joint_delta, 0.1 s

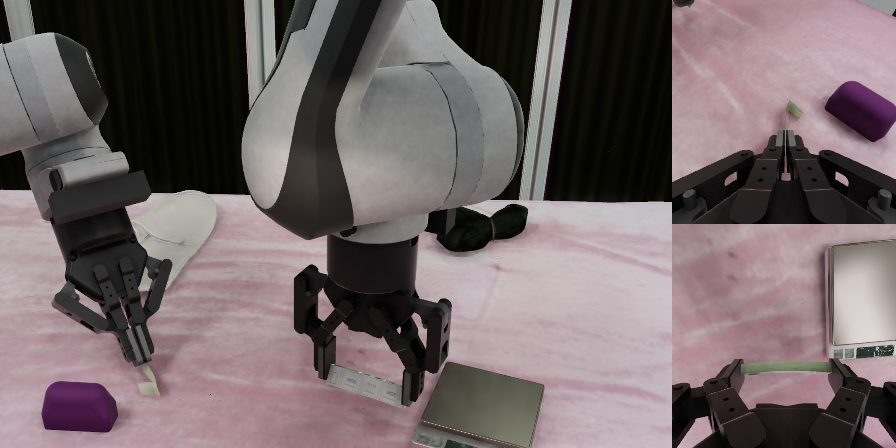R joints 19 14 11 -143 -2 155 6, 399 -17 56, -4 1 -100, -34 -94 1, 73. L joints 0 34 8 -115 -29 112 119, 455 223 29, -47 -44 -77, -68 73 0, 2. Camera -133 -56 485, 88 11 -46, 13 -99 0

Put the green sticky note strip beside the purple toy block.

R425524534558600386367460 L500501499503499499500498
